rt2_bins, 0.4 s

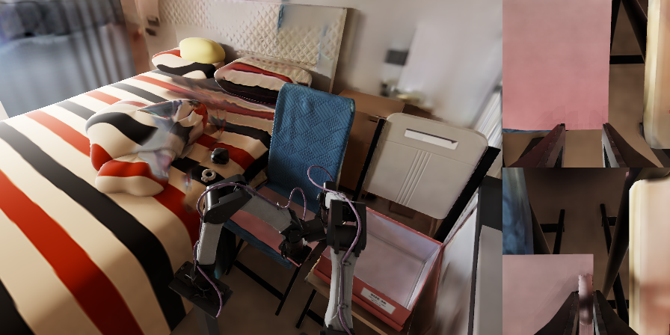R 488 -67 21, 34 -7 -94, -16 -99 1, 8. L 255 -13 45, 28 -4 -96, -15 -99 0, 25. Camera -329 -175 911, 68 42 -60, 52 -85 0

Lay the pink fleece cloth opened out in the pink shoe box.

0 128 127 128 128 128 128 255 129 128 128 127 128 128 181
